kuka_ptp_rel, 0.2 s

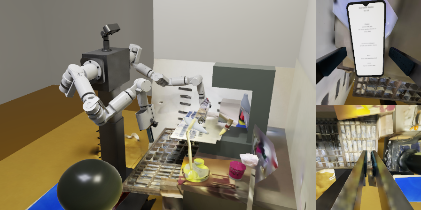R joints -33 55 49 -104 57 114 46, 444 -348 42, 21 -1 -98, -1 -100 0, 8. L joints 18 110 -118 -32 36 88 -14, 619 356 -82, 22 3 -98, 18 -98 1, 90. Camera 939 -1617 742, -32 88 -34, 94 34 0

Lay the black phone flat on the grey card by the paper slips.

R: GRIP(6.1)
L: PTP_REL {A1 -1.05, A2 0.52, A3 6.59, A4 -5.56, A5 -5.60, A6 8.24, A7 -1.22}
L: GRIP(91.1)
